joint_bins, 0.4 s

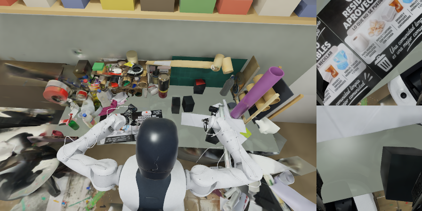R joints -20 -10 28 -108 -7 42 63, 463 -426 196, 48 -12 -87, -25 -97 -1, 119. L joints 37 -25 -42 -122 16 13 -60, 439 191 219, 50 -35 -79, -57 -82 0, 119. Camera -101 -22 1281, 54 2 -84, 5 -100 1

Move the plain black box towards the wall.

121 153 129 120 145 119 114 255 128 128 128 128 128 128 128 255
